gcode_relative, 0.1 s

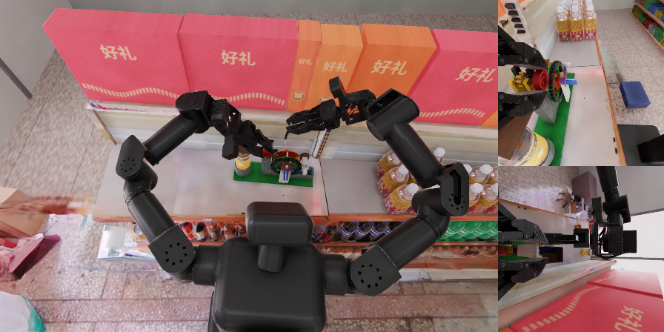R 477 -54 328, 1 87 -49, 100 -1 -1, 25. L 444 19 205, 0 -64 -77, 1 77 -64, 37. Camera -167 46 1088, 53 3 -85, 8 -100 1

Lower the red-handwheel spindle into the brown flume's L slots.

T1 G91 G1 X0.0 Y0.0 Z0.0 A0.0 B0.0 C0.0 S14.0
T2 G91 G1 X-0.2 Y1.0 Z0.1 A0.0 B0.0 C0.0 S26.0
